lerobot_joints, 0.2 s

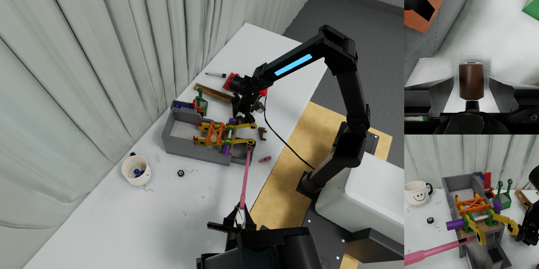R joints 10 124 74 -27 -8 140, 404 -138 25, 14 20 -97, 80 -60 -1, 55. L joints 37 108 38 -73 69 -38, 204 212 167, 35 -91 -23, -92 -37 8, 14. Camera 192 420 874, 30 -42 -86, -83 -56 -1
{"right_j1.pos": 10.1, "right_j2.pos": 124.4, "right_j3.pos": 74.0, "right_j4.pos": -27.4, "right_j5.pos": -8.1, "right_j6.pos": 139.7, "right_grip.pos": 66, "left_j1.pos": 37.3, "left_j2.pos": 108.1, "left_j3.pos": 37.8, "left_j4.pos": -72.8, "left_j5.pos": 68.6, "left_j6.pos": -37.9, "left_grip.pos": 17}

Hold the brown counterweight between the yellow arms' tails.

{"right_j1.pos": 10.1, "right_j2.pos": 124.3, "right_j3.pos": 73.3, "right_j4.pos": -26.4, "right_j5.pos": -8.1, "right_j6.pos": 139.7, "right_grip.pos": 18, "left_j1.pos": 37.3, "left_j2.pos": 108.1, "left_j3.pos": 37.8, "left_j4.pos": -72.8, "left_j5.pos": 68.6, "left_j6.pos": -37.9, "left_grip.pos": 0}
